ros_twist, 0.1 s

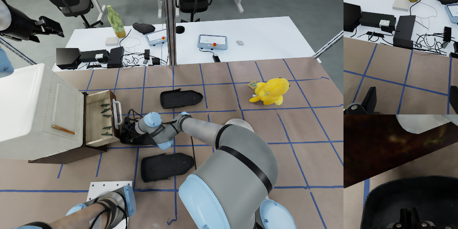R 384 290 47, -4 66 -75, 99 -9 -13, 9. L 645 439 527, 66 16 -74, 23 -97 0, 88. Camera 181 -22 798, 41 4 -91, -2 -100 -5

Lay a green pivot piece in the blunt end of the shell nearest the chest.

right_twist: {linear: {x: 0.000, y: 0.000, z: 0.000}, angular: {x: 0.00, y: 0.00, z: 0.00}}
right_gripper: {position: 0.000}
left_twist: {linear: {x: 0.000, y: 0.000, z: 0.000}, angular: {x: 0.00, y: 0.00, z: 0.00}}
left_gripper: {position: 0.088}
